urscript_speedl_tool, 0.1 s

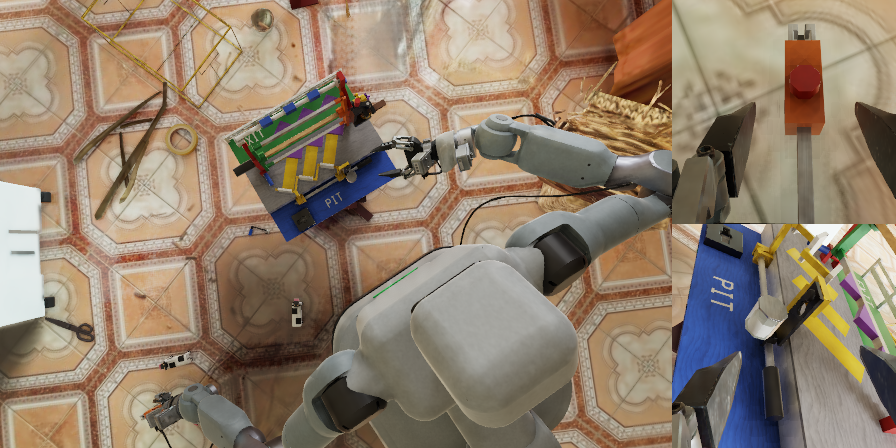R 109 1147 220, -91 41 -12, -35 -56 75, 70. L -576 1474 -526, -64 70 -31, -44 0 90, 57. Camera 1533, 0 100 5, 100 0 0

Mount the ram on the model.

speedl(in_tool([0.000, 0.000, 0.000, 0.00, 0.00, 0.00]), a=5) # right
rq_move(79) # right
speedl(in_tool([-0.001, -0.003, 0.015, 0.00, 0.00, 0.00]), a=5) # left
rq_move(116) # left
